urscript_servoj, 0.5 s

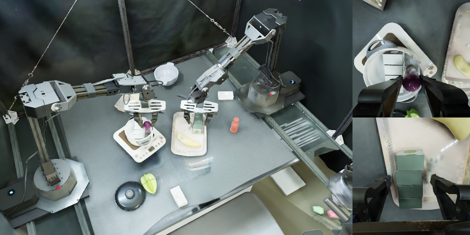R joints -2 8 31 -1 49 124, 9 -130 28, 1 0 -100, 58 82 1, 61. L joints 7 10 11 0 68 -58, 42 87 109, 0 0 -100, -45 -90 0, 27. Camera -617 302 1005, 55 -29 -78, -46 -89 0
servoj([-0.0411, 0.1389, 0.5478, -0.0131, 0.8543, 2.1704]) # right
rq_move(5) # right
servoj([0.1205, 0.1782, 0.1891, 0.0064, 1.1925, -1.0101]) # left
rq_move(143) # left

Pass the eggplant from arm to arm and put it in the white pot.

servoj([-0.0411, 0.1389, 0.5511, -0.0128, 0.8520, 2.1675]) # right
rq_move(167) # right
servoj([0.1205, 0.1827, 0.1896, 0.0077, 1.1923, -1.0102]) # left
rq_move(0) # left
